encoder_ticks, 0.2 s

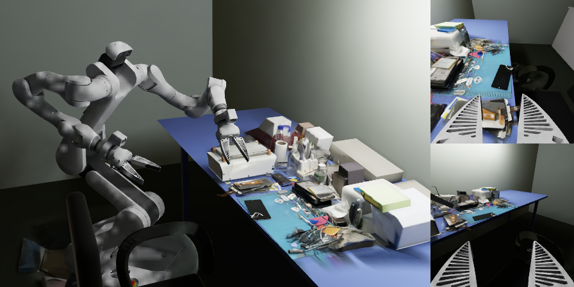R joints -148 7 8 -166 6 1 7, 281 -268 134, 93 -3 -37, -3 -100 0, 119. L joints 15 36 23 -123 -80 79 21, 561 -13 139, 51 -57 -64, -72 -69 3, 79. Camera 1066 -1665 841, -32 88 -34, 94 34 0
360,2130,2136,156,2119,2054,2127,119,2223,2458,2314,650,1141,2945,2282,79

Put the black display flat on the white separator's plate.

360,2130,2136,156,2119,2054,2127,119,2126,2421,2412,742,1142,2943,2293,80
